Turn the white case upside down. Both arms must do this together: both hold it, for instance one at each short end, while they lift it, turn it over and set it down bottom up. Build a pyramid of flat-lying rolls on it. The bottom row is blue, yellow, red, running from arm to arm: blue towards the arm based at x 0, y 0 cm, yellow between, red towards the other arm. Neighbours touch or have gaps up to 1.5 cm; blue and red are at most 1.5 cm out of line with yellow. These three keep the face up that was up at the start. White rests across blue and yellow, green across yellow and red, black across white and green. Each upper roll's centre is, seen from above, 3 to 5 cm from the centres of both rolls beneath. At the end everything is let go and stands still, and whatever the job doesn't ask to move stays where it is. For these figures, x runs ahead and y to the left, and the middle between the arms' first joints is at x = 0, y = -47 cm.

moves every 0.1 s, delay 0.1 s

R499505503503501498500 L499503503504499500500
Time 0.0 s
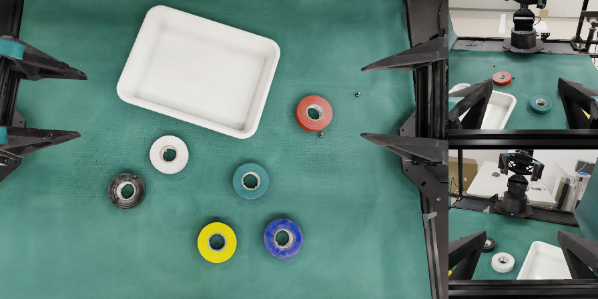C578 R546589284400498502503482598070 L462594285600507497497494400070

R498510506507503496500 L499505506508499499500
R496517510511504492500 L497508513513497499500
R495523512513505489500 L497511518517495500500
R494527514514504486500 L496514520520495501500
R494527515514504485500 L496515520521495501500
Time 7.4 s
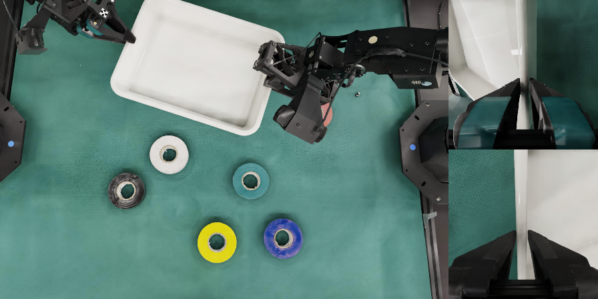C578 R528648313459590515415456528008 L463648334569568474436574522008

R499495502 L500493502
R499495502 L501494502
R499495502 L501494502
R499496502 L501495502
R499497502 L501497502
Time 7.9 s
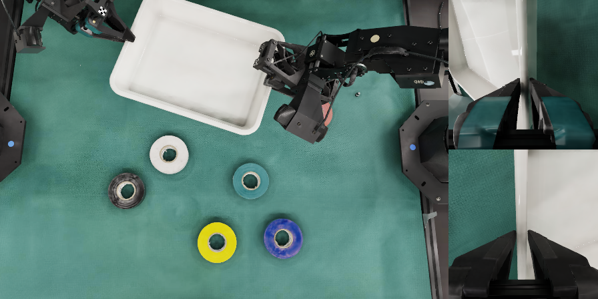C578 R528647313458590515415456528008 L463647334569567474436574522008

R499498502 L501498501
hold
hold
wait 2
R500493500497500502494 L500493500497500501492
R500487500493500504494 L500487500493499502492
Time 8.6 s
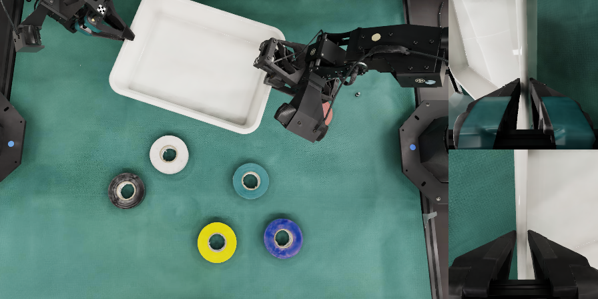C578 R528647313458589515415455528008 L463646335570567474437574522008

R501480501489499507494 L501480499488499503492
R501476502486499510494 L500478497484498503492
R502476503483499512494 L501477496481497501492
R502477503482500514494 L501477496480496500492
R502479503481500516494 L501481495479495499492
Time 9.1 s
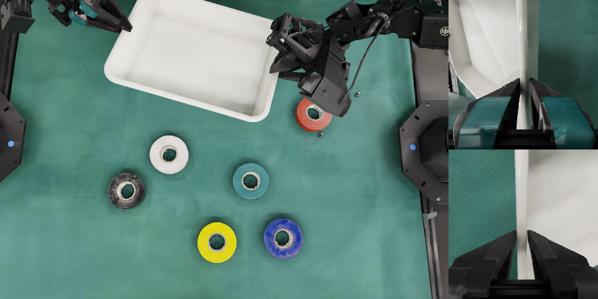C578 R529638315447585498420450533007 L463636334569562463434575503008

R503481503480501516494 L502484495478493499492
R505484502480502516494 L503488495478492498492
R505487501480503516494 L504489495478492498492
R505489502479504515495 L504491496478491497492
R505491502479504515495 L503493496477490497492
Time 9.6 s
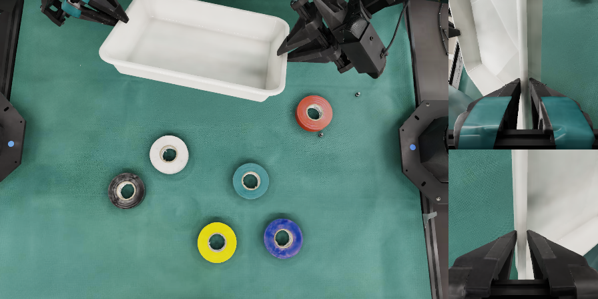C578 R531629319428566480434441546006 L464628333575548454437573473008

R505494501478505514495 L502495495477490496493
R505496500478506514495 L502496495477489496493
R505497500478507513496 L501498495477489497493
R505497501478508513496 L500499494476489497493
R505497503478510513496 L500501495477489497493
